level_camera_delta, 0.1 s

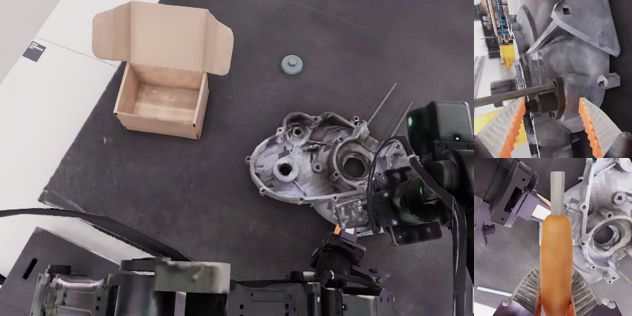R 231 560 106, 1 100 7, -17 -7 98, 18. L 209 695 107, 39 40 83, -17 92 -36, 45. Camera 750, 0 94 33, 100 0 0

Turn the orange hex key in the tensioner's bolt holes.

R500501500500507500482 L499502499499501502499
